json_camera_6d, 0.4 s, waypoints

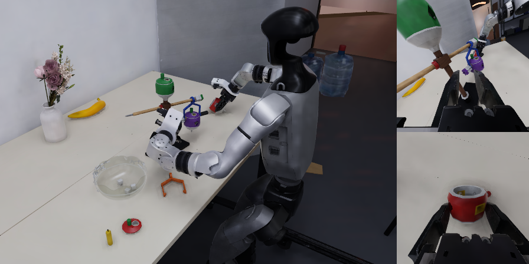R 85 -110 1492, -53 64 55, 24 -51 82, 60. L -72 -40 1138, 24 -50 83, 90 43 0, 26. Camera 718, 0 -85 -52
{"right": {"position": [0.085, -0.110, 1.492], "rotation": [-0.810, -0.573, -0.121, 0.241, -0.514, 0.823], "gripper": 0.060}, "left": {"position": [-0.072, -0.040, 1.138], "rotation": [0.363, -0.750, -0.553, 0.901, 0.433, 0.003], "gripper": 0.026}}

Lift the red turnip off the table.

{"right": {"position": [0.087, -0.130, 1.476], "rotation": [-0.813, -0.564, -0.144, 0.222, -0.529, 0.819], "gripper": 0.045}, "left": {"position": [-0.073, -0.040, 1.138], "rotation": [0.362, -0.751, -0.552, 0.902, 0.433, 0.003], "gripper": 0.027}}
